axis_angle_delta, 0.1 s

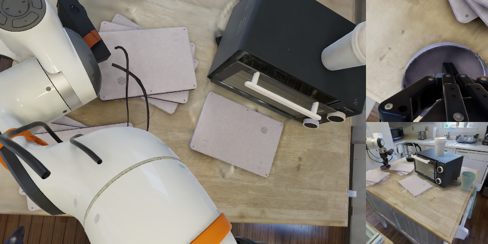R 630 317 15, 0 0 -100, -84 -54 0, 2. Camera 454 202 735, 7 -26 -96, -3 -97 26

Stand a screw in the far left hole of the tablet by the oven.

position: -0.5 -1.2 3.7; rotation: -0.72 -0.68 0.16 2.3; gripper: 0.0
